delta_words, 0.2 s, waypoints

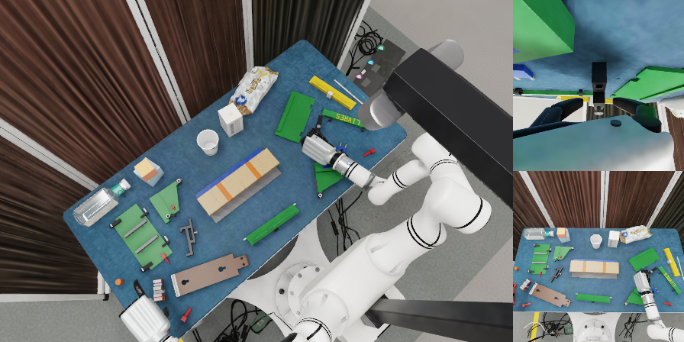R 216 1160 536, 19 62 76, -97 0 24, 37, tips -9 71 130, -9 129 136, -15 88 81, -33 87 76, -52 92 73. L -289 1015 -4, -22 84 50, -62 -52 59, 103, tips -8 39 137, -9 158 146, 6 89 89, 23 90 84, 42 97 82. Camera 1201, 0 94 33, 100 0 0

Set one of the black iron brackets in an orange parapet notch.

R right 1 down 4 away 4 tipaway 0 close 3t500500500
